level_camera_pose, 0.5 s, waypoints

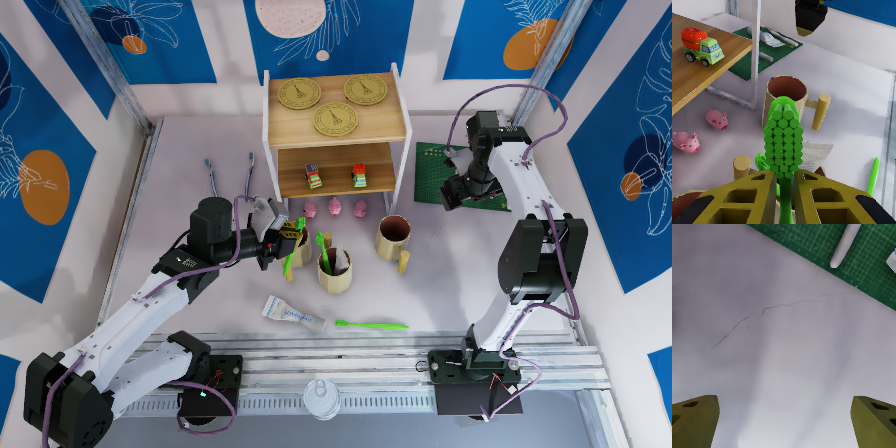R 299 799 524, 1 99 14, 94 -5 33, 67. L -89 721 389, 86 36 37, 45 -16 -88, 7. Camera 960, -1 87 50, 100 1 0
R575700381501599514594495533067 L478680347586536537545484412007

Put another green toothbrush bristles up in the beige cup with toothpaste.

R575700381501599513594495533067 L489670341595512529529500404000
